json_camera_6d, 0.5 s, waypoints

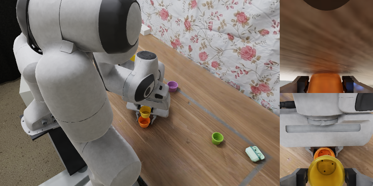R 25 67 956, 1 70 71, 96 20 -21, 50. L 23 130 1036, -22 96 -15, 96 19 -19, 46. Camera 837, 0 -71 -70
{"right": {"position": [0.025, 0.067, 0.956], "rotation": [0.286, -0.686, 0.669, 0.958, 0.200, -0.205], "gripper": 0.050}, "left": {"position": [0.023, 0.130, 1.036], "rotation": [0.153, 0.191, 0.970, 0.963, 0.193, -0.189], "gripper": 0.046}}

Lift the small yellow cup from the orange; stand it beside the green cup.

{"right": {"position": [0.020, 0.067, 0.953], "rotation": [0.272, -0.680, 0.681, 0.962, 0.195, -0.189], "gripper": 0.046}, "left": {"position": [0.023, 0.130, 1.035], "rotation": [0.153, 0.191, 0.970, 0.963, 0.193, -0.190], "gripper": 0.041}}
